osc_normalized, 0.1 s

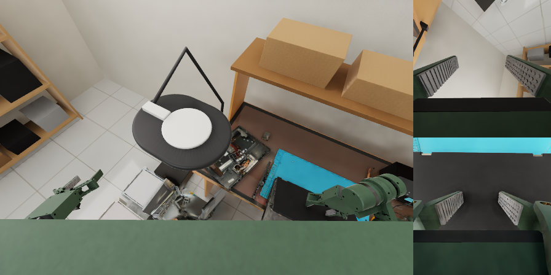R 284 -451 107, 6 -4 -100, -47 -88 0, 69. L 374 434 230, 84 -1 -54, -15 96 -25, 85. Base. Camera 117 0 866, 56 0 -83, 0 -100 1

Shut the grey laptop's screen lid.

[-0.011, 0.006, -0.036, 0.000, 0.000, 0.000, -0.65, 0.000, 0.000, 0.000, 0.000, 0.000, 0.000, -1.00, 0.000, 0.000, 0.000]
